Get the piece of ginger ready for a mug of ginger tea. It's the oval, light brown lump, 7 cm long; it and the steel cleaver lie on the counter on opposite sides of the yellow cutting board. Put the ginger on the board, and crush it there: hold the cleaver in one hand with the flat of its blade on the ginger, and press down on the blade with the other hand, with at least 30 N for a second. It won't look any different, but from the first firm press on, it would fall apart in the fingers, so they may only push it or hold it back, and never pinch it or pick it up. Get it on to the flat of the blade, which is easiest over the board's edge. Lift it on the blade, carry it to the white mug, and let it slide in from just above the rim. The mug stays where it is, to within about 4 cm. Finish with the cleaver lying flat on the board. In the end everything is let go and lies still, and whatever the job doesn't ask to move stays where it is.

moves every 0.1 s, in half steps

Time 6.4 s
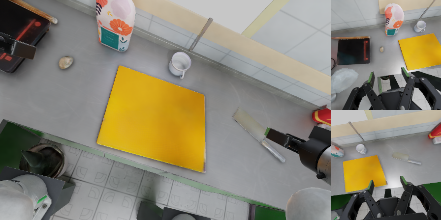C566 R618615277513587548596501472088e565573135 L444618320514588545596499473087e423572172

R514516502497494500461 L500516508497502500480
R529532504494486500461 L502532518496502502480
R544548508492482503463 L503546530493504502483
R546548512492480503473 L504548531492504503493
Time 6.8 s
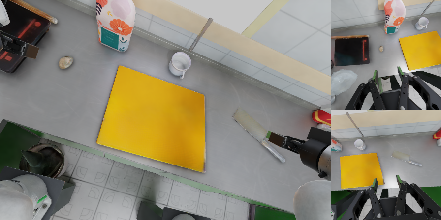C566 R624622277508589545598500482062e569569139 L445625324513590541596499471067e423567178

R547548510492480500482 L503548530492504503500
R547548510492480500491 L502546531493504502500
R546548509492480500500 L502548531493504502500
R549548509492480500500 L502548531493504502500
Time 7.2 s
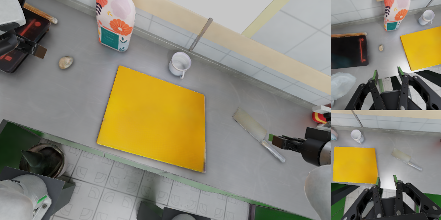C566 R634633279501592540600500497048e578561147 L445635329513593535595499468067e423559189

R549548509492480500500 L504548531492504503500
R547550510492480500500 L504548531492506503500
R547548510492480500500 L503548532492506503500
R547548510492480500500 L503548532493504502500
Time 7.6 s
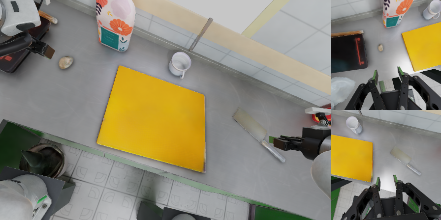C566 R643644280496594533599500512048e587555158 L446646335511595529594499465067e425552203

R549548509491480498500 L502548531493504502500
R547548510491480498500 L503548530493504502500
R547550510491480498500 L504548531492504503500
R550550510493480499500 L504548531492504503500
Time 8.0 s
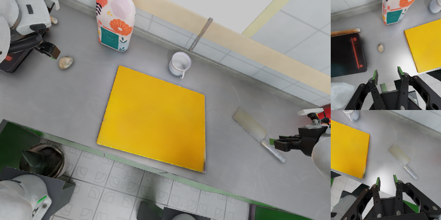C566 R653654281493596526596500527048e594551172 L447656341510597523593500462067e427548217

R550548510493480499500 L503548532492504503500
R547548510493480499500 L502548531493504502500
R547550510491480498500 L503548532493504502500
R547552510493480496500 L504548531493504502500
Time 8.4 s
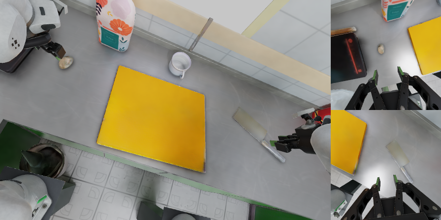C566 R663665282491598518591500542048e597549191 L447667347508598517591499459067e431547233

R547550510493480496500 L504548531493504505500
R549548512493480496500 L504548531493504505500
R550548510493480496500 L504548531492504503500
R547550510493480496500 L503550532492504503500
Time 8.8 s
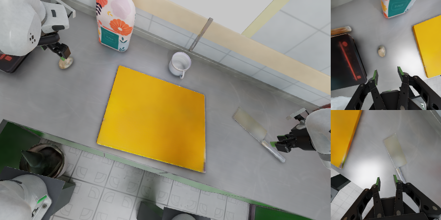C566 R673675284493599511583500555048e594551216 L448677353505599511590500457067e435548247

R546550509493480496500 L502550531492504503500
R547548510493480496500 L503548530493504502500
R547548510494480495500 L504548531495504503500
R546548509496482496500 L503546530495504503500
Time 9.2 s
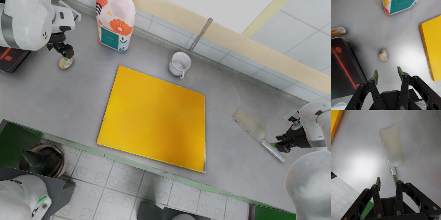C566 R683686285495600504574500567048e595559235 L448687359503600506589500454067e440552260

R527530506497490497500 L504530520496504502500
R524522506499490499500 L501522517496502502500
R520522507498488496500 L501520514496502502500
R526528504497490497500 L501526514
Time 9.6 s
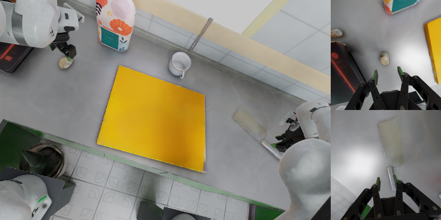C566 R688691285497600502568500573048e598564240 L449693362502600503588500452067e442555267

R520526505497492497500 L501524514496502502500
R510510507 L500510506
R509508502500498500500 L500508506
R509510502500496500500 L502510504
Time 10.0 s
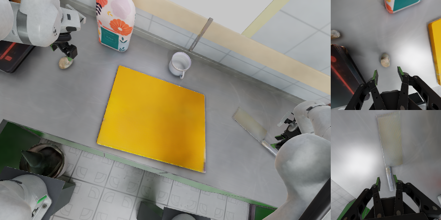C566 R691694286498600501566500575048e599567243 L449695363501600501588500452067e443557270

R511514502499496499500 L502512507499502501500
R513514504500496497500 L502512510
R510512504500496497500 L500510508
R510512504499496499500 L499510504497500500500
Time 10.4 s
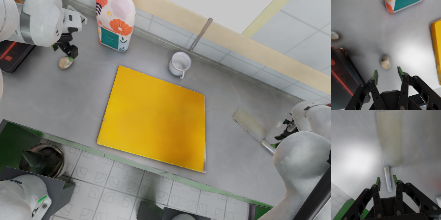C566 R693696286500600500564500577048e600568245 L449697365500600501587500451067e444558272

R509508502 L500508503
R504504501 L500504503
hold
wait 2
R497522500 L501520499500504500500
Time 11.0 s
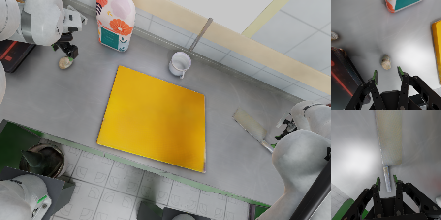C566 R694697286500600499563501578048e601570246 L449698365500600500587500450067e444559273

R499544501 L500540500500508500500
R503538500 L500534500
R503530503 L499526501
R500522506503502500500 L500518503500502500500
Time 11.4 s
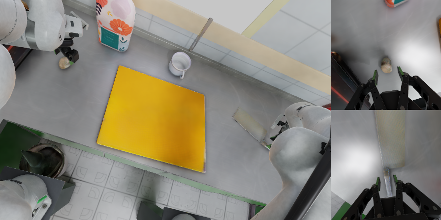C566 R693704287500600500563501577048e603573249 L449704365500600500585500448067e445562277

R501530501 L500528500
R504530498 L500528503500502500500
R500514503 L500512503
R502510504 L499506501
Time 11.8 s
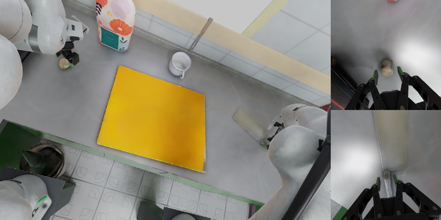C566 R693709287500600500564500577048e604575250 L449709365500600499585500447067e445564280

R501512501 L500510500
R503518500 L501514499
R504518501 L501516501
R503516503 L500514503
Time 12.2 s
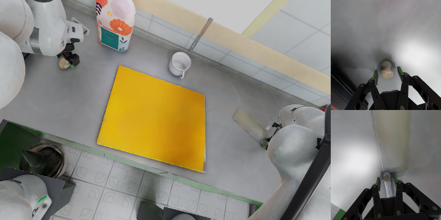C566 R693711286500600500564500577048e605576251 L449711364500600499585500447067e446565281

R501514501 L500512503
R501508501500500500460 L500506503500502500460
R503504500500500500460 L499500501500502500460
R501500501500500500460 L499500501500500500460
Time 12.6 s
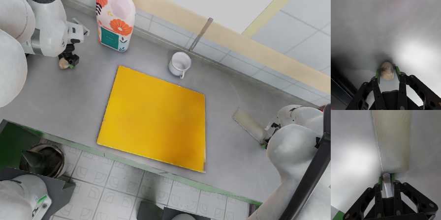C566 R694713287500600500564500577031e606577251 L449712365500600499584500446050e446565282

R500502500500500500465 L499500499500500500460
R500502500500500500474 L501500499500500500460
R500502500500500500477 L501500499500500500460
R500502500500500500477 L501500499500500500460
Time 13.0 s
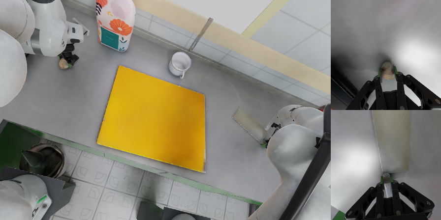C566 R694712287500600500564500577024e606577251 L449712365500600499584500446041e446565281

R500502500500500500477 L500500500500500500460
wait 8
R500492500 L501474499
R500482500 L501446499
R500468500 L519430490500496500490
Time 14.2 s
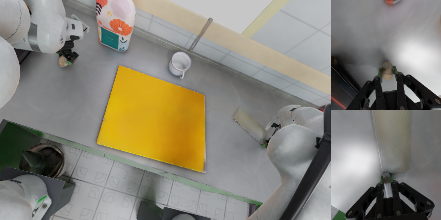C566 R694712287500600500564500577024e606576251 L450705365500600500585499447041e445563278

R500454500 L536438481
R499464499 L532472486
R497468497 L535492485501494501490
R496466496 L544498481500492500490
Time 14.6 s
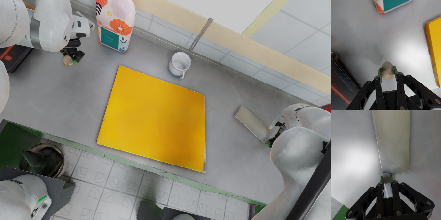C566 R693706287500600500564500577024e604573248 L457700361500600499586499450041e446559272

R486456498 L568496472500494500490
R476458497 L568494472500492500490
R470472495500498500490 L557496476501492501490
R467482495 L560498476501492501490
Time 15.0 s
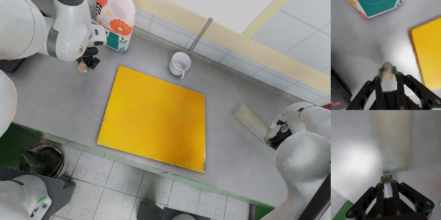C566 R688700286499600500563500578024e601568245 L471699355500600499589499455041e449558269

R467486495 L564496474501492501490
R466490493500498497490 L561496474500494500490
R466490493 L560496476500494500490
R466492493500498500490 L560498476500492500490
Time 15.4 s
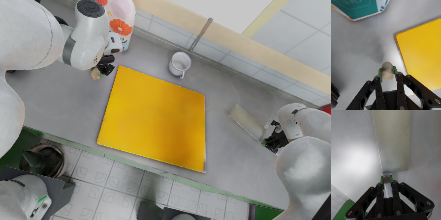C566 R681700286500600500562500579024e597564241 L485699350500600499591499459041e453557267

R467490495 L564498474500492500490
R467490495 L564496474500492500490
R464492495500498497490 L561496477501492501490
R463492496 L561496477501492501490
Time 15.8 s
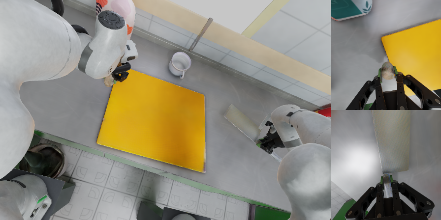C566 R673700285500600500560500580024e594561238 L498698344500600500594500465041e456557265

R466492496501498499490 L562496475500492500490
R467492495 L564498477500494500490
R466492493500498500490 L563500478500494500490
R464492495 L564500477499492501490
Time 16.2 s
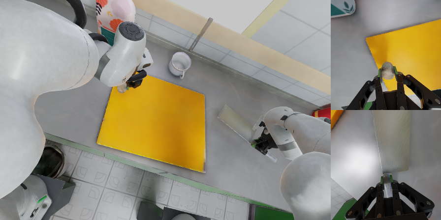C566 R666700284500600500559501581024e592558234 L512698338501600500595499470041e460558263

R464492498 L562498475499492501490
R467492495501498499490 L564498477500492500490
R466492493 L564500477500492500490
R464494495500498500490 L564502477501492501490
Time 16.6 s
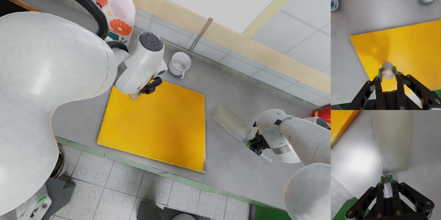C566 R659700283500600500558500582024e590556230 L525698332501600500597499475041e465559263

R463494496 L564500480501492501490
R466494496501498499490 L564500477500492500490
R469492496 L561500477499494501490
R470494495 L564500477499494501490
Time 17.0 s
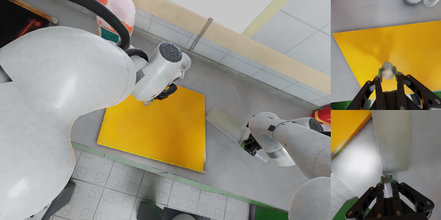C566 R652699282500600500556500583024e589554226 L538698327500600500598500481041e470561262

R476494497501498501490 L567500477500492500490
R480494498 L564502477500492500490
R490494499 L561504477501492501490
R497496500 L564502477501492501490
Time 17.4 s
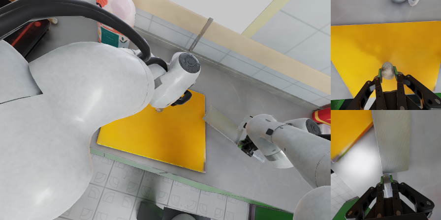C566 R648699282500600500555500583024e589553223 L552698321501600500599499486041e476565262

R500496500 L567502477500492500490
R500496500 L564502477499494501490
R499496501 L565504478499494501490
R499496501 L560504478500492500490
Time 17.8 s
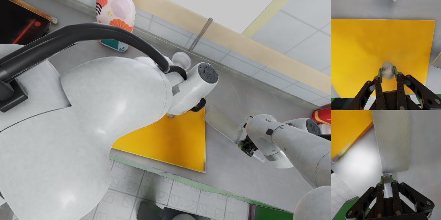C566 R648699282500600500556500583024e589553223 L565699315500600499600500492041e482569261

R499496501 L538502488
L522512493
L521518495501498501490
L526524491501496501490
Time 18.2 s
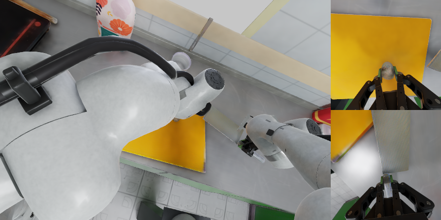C566 R648699282500600501556500583024e589552223 L570702313500600500600500494041e485572261

L522518496
L509512502
L502512504
L504514501
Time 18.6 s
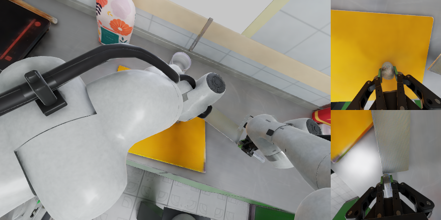C566 R648699282500600501556500583024e589552223 L572705313500600500600500495041e487574262

L504516501
L504514501
L504514501
L504508501
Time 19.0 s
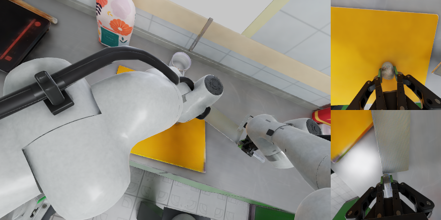C566 R648699282500600500556500583024e589552222 L572708313500600500600500495041e489575262

L504502501
L503498503
hold
hold
hold
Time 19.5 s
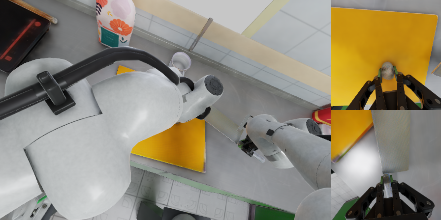C566 R648699282500600500556500583024e589552222 L572708313500600500600500495041e489576262

L500500500500500500517
L500500500500500500517
L500500500500500500517
L500500500500500500511
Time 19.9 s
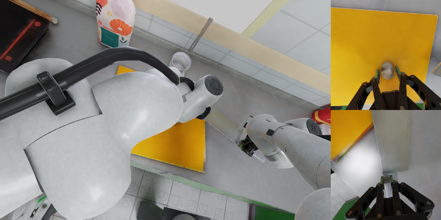C566 R648699282500600501556500583024e589552222 L572708313500600500600500495057e489576262

hold
hold
R479500500 L500478500
R459500501 L500456500
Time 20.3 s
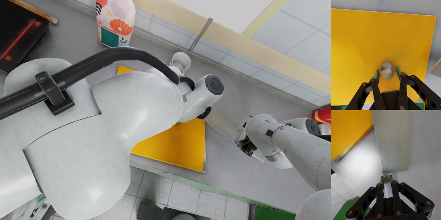C566 R646699282499600500556500583024e589552221 L573706313500600500600500495059e488575262

R439500502 L488438505
R439502502 L475440513
R438502501 L467464516
R436500502 L470478516
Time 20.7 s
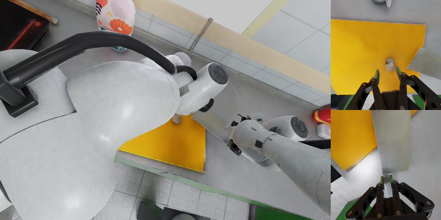C566 R632699283499600500556500583024e589550215 L568695316500600500600500495059e483569260

R438500503 L483494507499500499460
R438500503 L494498500499500499460
R438502503 L501502496499502499460
R436502502 L500502497500502500460
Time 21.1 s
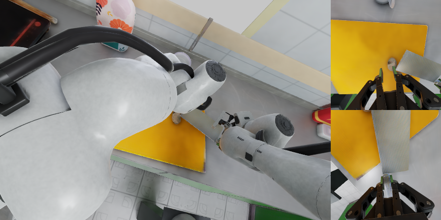C566 R619699283500600500556500583024e589549210 L567695316500600500600500495031e482568260

R436502502 L501502499500500500464
R436500502 L500502500500500500474
R438502503 L500502500500500500484
R441504503 L500502500500500500493
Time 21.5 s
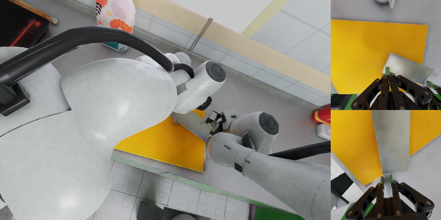C566 R606699284500600500556500583024e589548208 L567695316500600500600500495000e482568260

R458510502
R472512502
R490516502 L500512500
R495518503 L500522500
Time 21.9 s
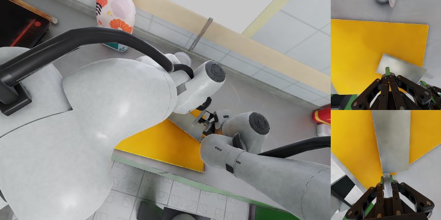C566 R601701284500600500556500583024e587548210 L567696316500600500600500495000e482569260

R497512503 L501530501
R499506501 L501524501
L501512501
L500506500
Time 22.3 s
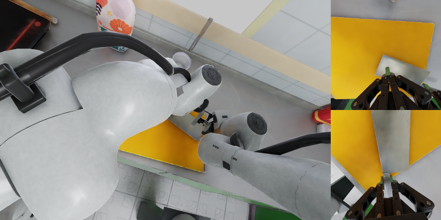C566 R601702284500600500556500583024e586549212 L567701316500600500600500495000e484571262

L500506500
L500508500
L501510501
L501508501
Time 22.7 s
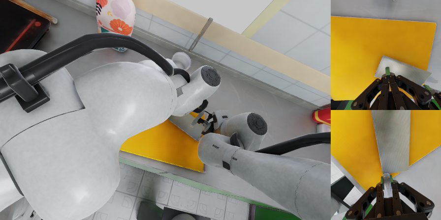C566 R601703284500600500556500583024e586549212 L567702316500600500600500495000e484571262

L501508501
L501508499
R500502500 L500510500
L500514500
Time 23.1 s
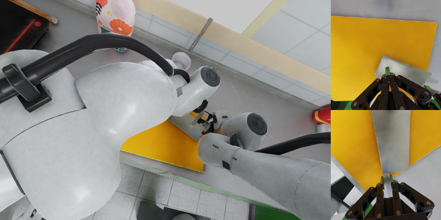C566 R601703284500600501556500583024e585549212 L567703316500600500600500495000e485572262

R500504500 L500518500
L500518500
L500516500
L500516500
